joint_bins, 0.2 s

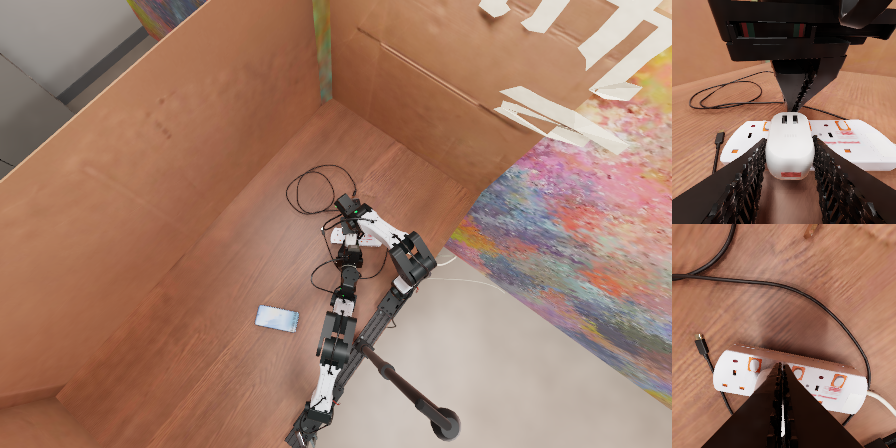R joints -13 95 57 -45 2 29, 296 -336 56, 12 -9 -99, -69 -73 -2, 0. L joints -66 139 68 57 -11 -1, 264 -283 46, 55 -81 -23, -83 -56 -2, 44. Camera 137 -11 1314, 17 -23 -96, -79 -61 1

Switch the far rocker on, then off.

136 136 137 124 132 167 0 128 128 128 128 128 129 66
